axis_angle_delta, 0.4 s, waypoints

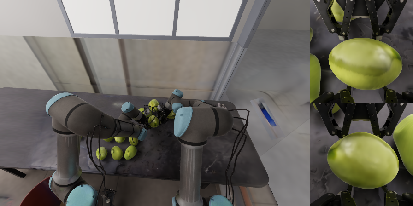R 597 -12 19, -18 43 -88, 92 39 0, 49. L 554 64 18, 18 -43 -88, -92 -39 0, 50. Camera -102 -17 949, 70 4 -71, 6 -100 1

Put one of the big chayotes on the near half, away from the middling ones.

right position: -0.2 0.4 0.0; rotation: -0.98 0.19 0.00 0.2; gripper: 5.0
left position: 0.4 -0.4 0.2; rotation: -0.17 0.52 0.84 0.4; gripper: 5.0
